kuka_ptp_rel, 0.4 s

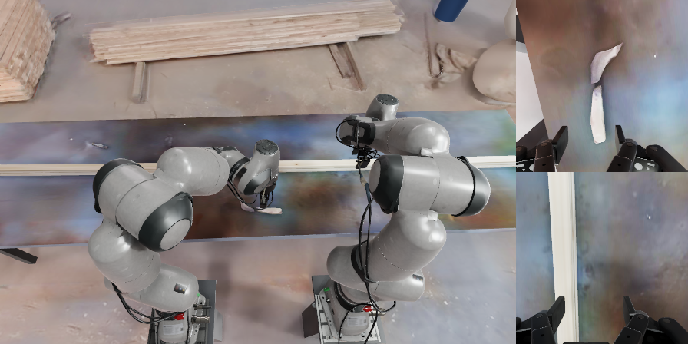R joints -17 4 4 -132 0 137 77, 503 -423 165, 0 0 -100, -100 2 0, 70. L joints -17 5 -26 -140 3 144 -126, 357 -27 127, 0 0 -100, 98 -17 0, 58. Camera -175 22 1178, 53 -2 -85, -4 -100 0

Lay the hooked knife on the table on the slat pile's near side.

R: GRIP(69.9)
L: PTP_REL {A1 0.04, A2 0.06, A3 -0.04, A4 -0.01, A5 0.04, A6 0.06, A7 -0.04}
L: GRIP(58.4)
